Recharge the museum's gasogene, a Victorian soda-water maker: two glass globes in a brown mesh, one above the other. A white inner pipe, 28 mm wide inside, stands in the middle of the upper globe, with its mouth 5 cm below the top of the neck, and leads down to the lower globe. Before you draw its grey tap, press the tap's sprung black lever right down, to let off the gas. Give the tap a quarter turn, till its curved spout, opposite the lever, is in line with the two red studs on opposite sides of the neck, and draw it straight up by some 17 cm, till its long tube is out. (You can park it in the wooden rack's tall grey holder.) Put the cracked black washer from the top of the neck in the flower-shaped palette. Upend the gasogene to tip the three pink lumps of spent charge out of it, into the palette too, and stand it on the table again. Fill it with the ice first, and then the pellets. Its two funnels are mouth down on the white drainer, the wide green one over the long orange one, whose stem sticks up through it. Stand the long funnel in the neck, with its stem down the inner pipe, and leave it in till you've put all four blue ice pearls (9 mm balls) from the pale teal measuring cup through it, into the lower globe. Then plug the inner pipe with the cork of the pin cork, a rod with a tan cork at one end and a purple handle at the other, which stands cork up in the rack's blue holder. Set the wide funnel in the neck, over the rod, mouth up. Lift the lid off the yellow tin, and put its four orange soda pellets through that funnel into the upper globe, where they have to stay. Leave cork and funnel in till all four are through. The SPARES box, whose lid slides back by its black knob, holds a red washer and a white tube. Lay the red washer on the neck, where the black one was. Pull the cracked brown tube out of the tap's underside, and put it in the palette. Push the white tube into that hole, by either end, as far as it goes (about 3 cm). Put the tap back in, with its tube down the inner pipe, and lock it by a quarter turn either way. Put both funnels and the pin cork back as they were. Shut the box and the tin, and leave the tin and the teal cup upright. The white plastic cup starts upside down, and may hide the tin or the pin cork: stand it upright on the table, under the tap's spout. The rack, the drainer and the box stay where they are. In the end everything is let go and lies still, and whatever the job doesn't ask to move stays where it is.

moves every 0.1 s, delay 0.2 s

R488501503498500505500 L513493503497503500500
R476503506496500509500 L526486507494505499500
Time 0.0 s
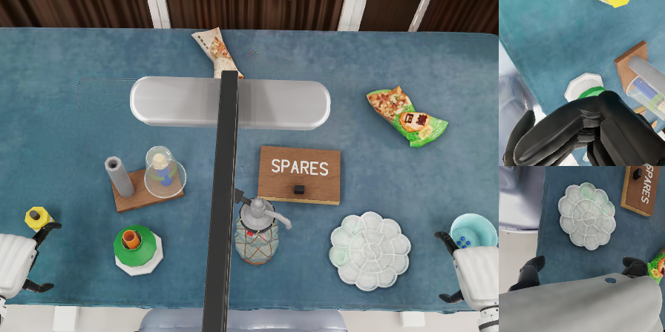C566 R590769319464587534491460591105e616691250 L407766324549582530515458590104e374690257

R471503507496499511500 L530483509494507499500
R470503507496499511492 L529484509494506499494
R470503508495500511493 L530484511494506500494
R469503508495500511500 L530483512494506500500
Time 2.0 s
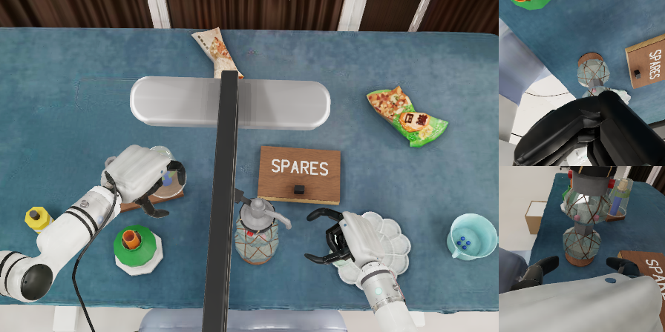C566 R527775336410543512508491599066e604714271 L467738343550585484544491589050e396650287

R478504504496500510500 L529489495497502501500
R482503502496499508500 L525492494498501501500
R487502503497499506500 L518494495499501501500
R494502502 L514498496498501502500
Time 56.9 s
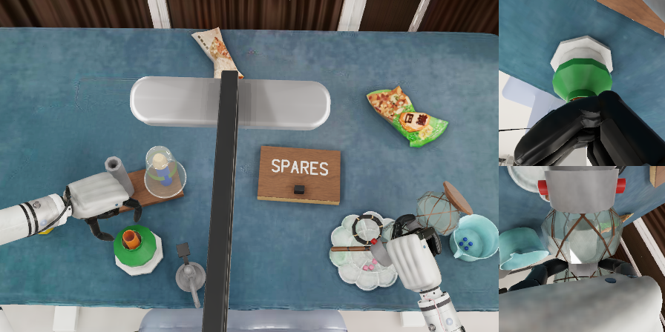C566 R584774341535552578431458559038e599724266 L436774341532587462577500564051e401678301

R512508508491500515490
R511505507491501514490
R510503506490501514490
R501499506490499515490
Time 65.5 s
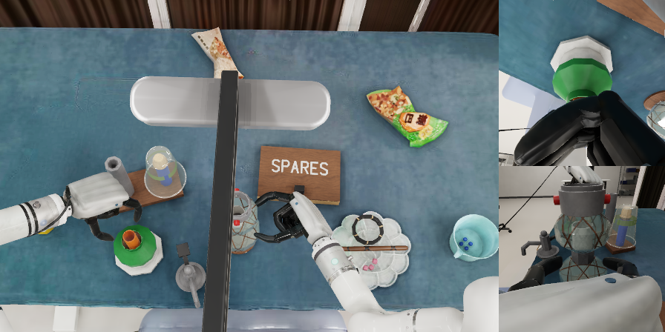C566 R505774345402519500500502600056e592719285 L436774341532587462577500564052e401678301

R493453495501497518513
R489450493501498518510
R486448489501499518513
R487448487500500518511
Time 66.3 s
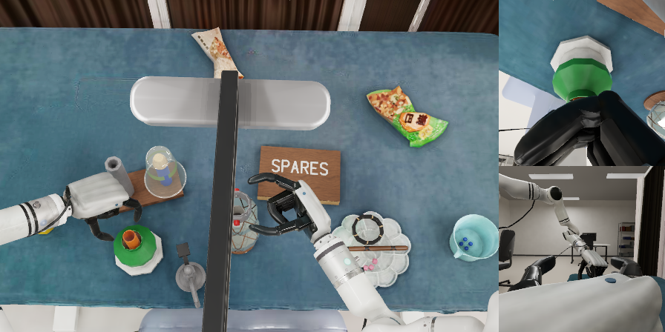C566 R500736338405468497497499600078e597716280 L436774341532587462577500564052e401678301

R488480496499502511500
R496493499500501504500
hold
hold
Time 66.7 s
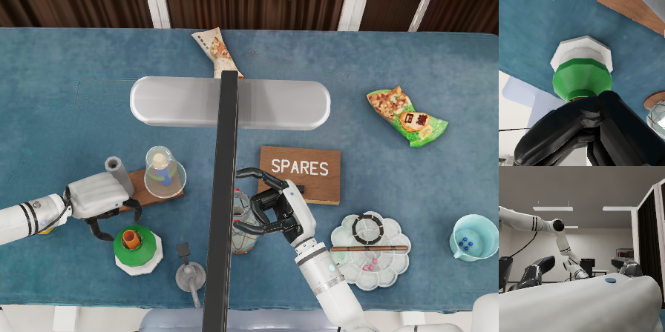C566 R494724336413450499498500600079e593722279 L436774341532587462577500564052e401678301

hold
hold
L503507497
L505512495
L506514492
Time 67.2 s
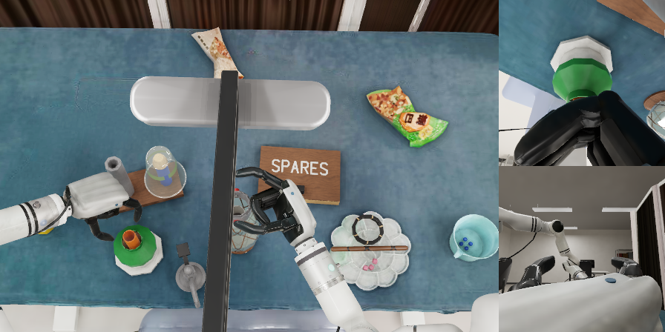C566 R495724336414449499499500600079e593722279 L437774341532587462577500564052e401678301

L504510495
L503508496
L503508497
L503508497
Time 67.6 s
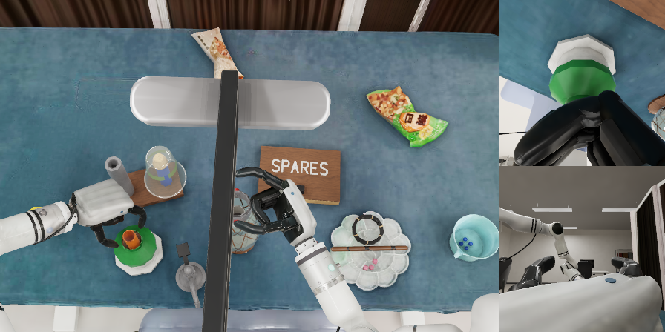C566 R495724336414449499499500600079e593722279 L438778339532587462577500564052e401681301

L502507497
L502507497
L502507497
L502504498500500500468
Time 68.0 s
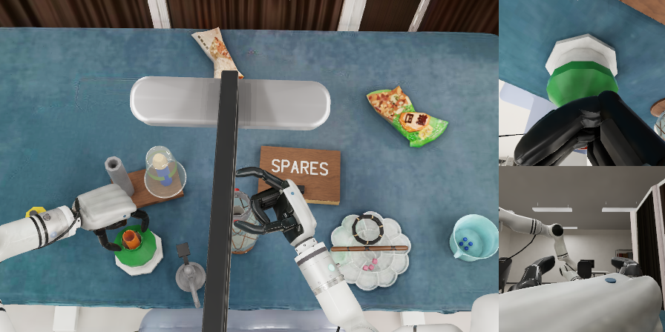C566 R495724336414449499499500600079e593722279 L439781338532587462577500564052e401683301

L501502499500500500468
L500501500500500500487
L500501500499500500487
L500500500499500500487
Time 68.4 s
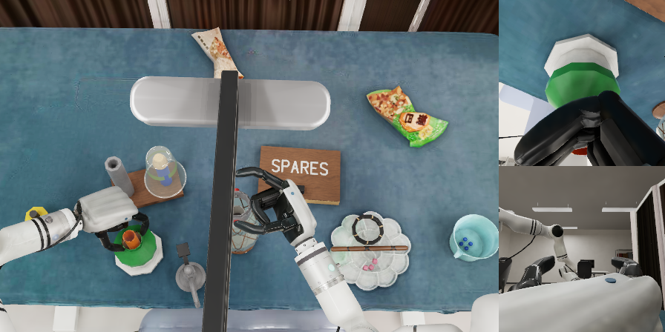C566 R495724336414449499499500600079e593722279 L440782337532587462577500563041e401684301

hold
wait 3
L500496500
L500491500
L500488501
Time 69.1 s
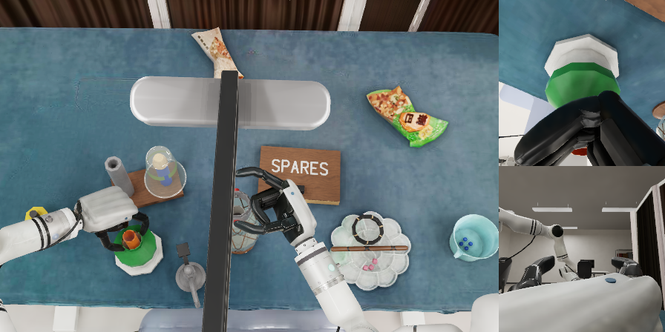C566 R495724336414449499499500600079e593722279 L440782337532587461577500563041e401683301

L499488501
L499477501
L499466501
L499460503
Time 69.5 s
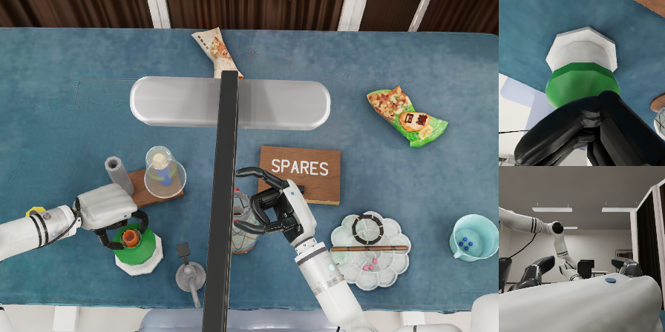C566 R495724336414449499499500600079e593722279 L440778337532586461577501563041e401678301

L498460502
L489469492502497500490
L480478483503493499490
L478487481501492498490
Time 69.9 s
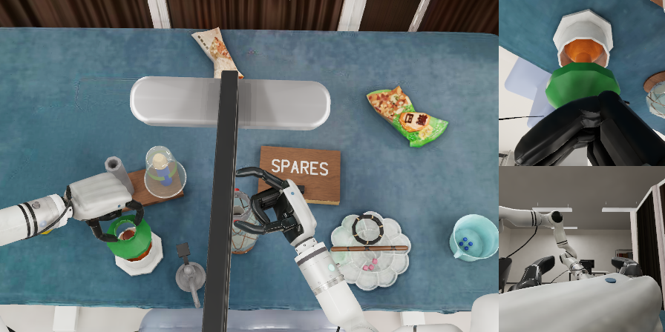C566 R495724336414449499499500600079e593722279 L439763336532587461577500564041e401666299

L476498485501493499490
L473508484501494499490
L471513483500493499490
L474519489500493499490
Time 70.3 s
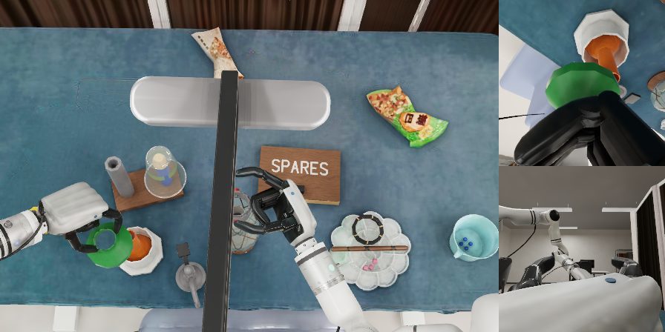C566 R495724336414449499499500600079e593722279 L430760329536587467571498570041e395663293

L476524495500494499490
L477526497500494499490
L479527500499494499490
L480528503499493499490
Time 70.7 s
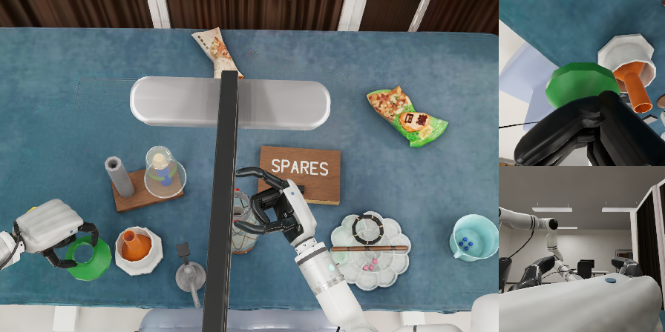C566 R495724336414449499499500600079e593722279 L419768326539587470565497576041e389671290

L483526504500494500490
L489518502500496500490
L492515501499496500490
L492514501499495500490
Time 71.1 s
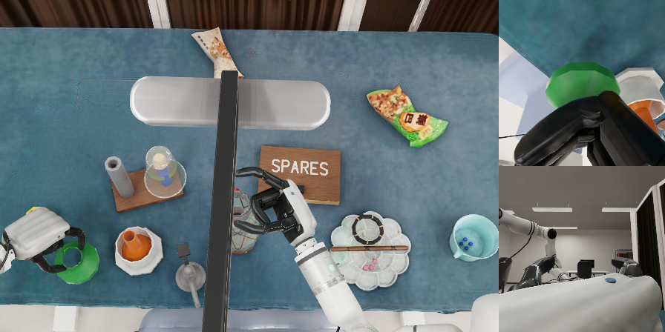C566 R495724336414449499499500600079e593722279 L411779327541587472558498581041e386682288

L492514500499495500490
L493512501499496500490
L494509501
L495507501500498500490
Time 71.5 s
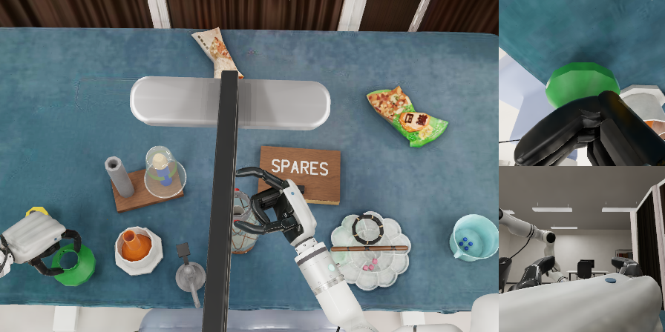C566 R495724336414449499499500600079e593722279 L408784327542587474554500584041e386687287

L496506500500497500490
L497506500
L496506500500498500490
L496507501500498500490
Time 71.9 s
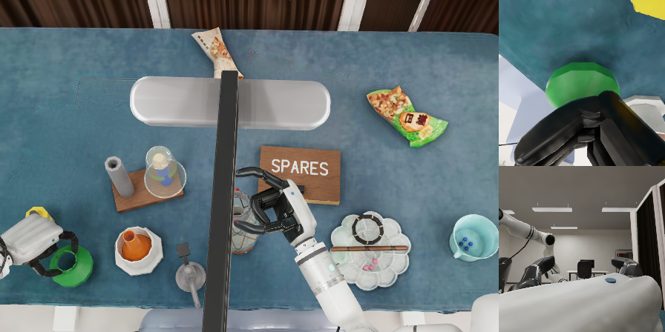C566 R495724336414449499499500600079e593722279 L406787327543587474551500586041e385689286

L498504500
L500501500
hold
hold
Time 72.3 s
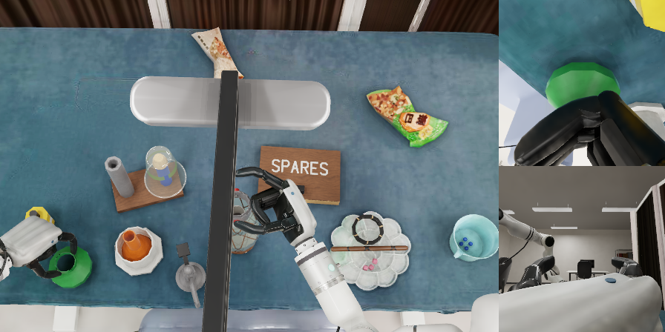C566 R495724336414449499499500600079e593722279 L405789327543587475550501587041e385691285

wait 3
L499503501
L500506501500500501490
L501506500
L501506499
L501507500
